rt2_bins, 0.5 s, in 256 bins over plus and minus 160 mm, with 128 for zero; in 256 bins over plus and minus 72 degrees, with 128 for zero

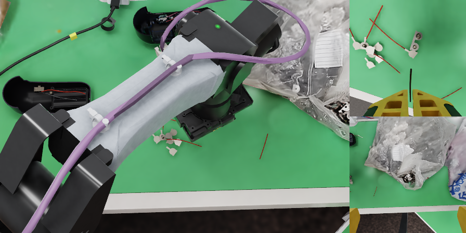R 277 -277 307, 46 -1 -89, -2 -100 -1, 93. L 282 -43 69, -1 1 -100, 47 -88 -1, 0. Camera 18 1 856, 33 0 -94, -3 -100 -1

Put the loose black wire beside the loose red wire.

0 128 128 128 128 128 128 0 107 89 125 131 121 65 255
